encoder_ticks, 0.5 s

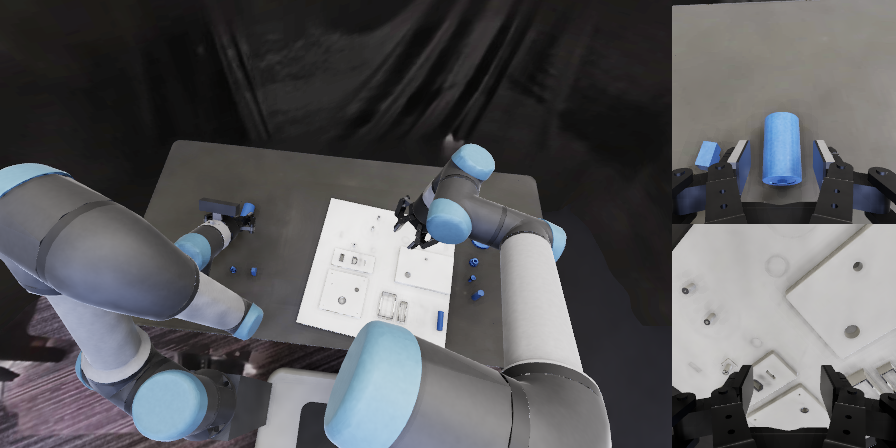R joints -199 -90 120 -108 -78 29, 424 -196 136, -13 26 -96, -75 -65 -8, 47. L joints -203 -68 153 -218 -78 -12, 474 253 62, 71 -7 -71, -9 -100 0, 44. Camera 40 -42 951, 44 3 -90, 10 -100 2
-213,1022,3413,823,1162,2375,47,-261,1272,3784,-435,1164,1906,44

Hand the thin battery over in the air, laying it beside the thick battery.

-324,946,3568,734,1053,2020,47,-261,1272,3784,-435,1164,1906,44
